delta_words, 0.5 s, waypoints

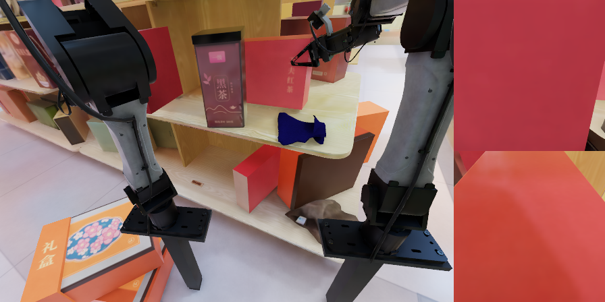R 212 157 668, -78 39 48, 53 1 85, 79. L -289 148 630, 41 6 91, 91 -1 -41, 54. Camera 319, -6 59 80, 100 9 0

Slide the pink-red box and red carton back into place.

R left 47 down 4 away 45 tipnear 1 tipright 1 close 41 L right 9 down 8 away 21 tipaway 0 close 42
